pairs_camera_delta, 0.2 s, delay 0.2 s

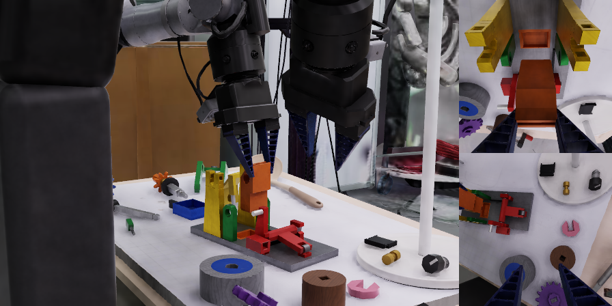R 124 4 863, 9 72 69, 76 40 -51, 43. L 49 28 1097, 17 99 0, 76 -13 64, 40. Camera 385, 0 -98 -21

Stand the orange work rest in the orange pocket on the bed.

R: position x=+0 y=+0 z=+0 rotation rx=+0.1 ry=+0.0 rz=+0.0 | L: position x=-8 y=+11 z=+9 rotation rx=+0.1 ry=-0.4 rz=-0.1 grip=-40
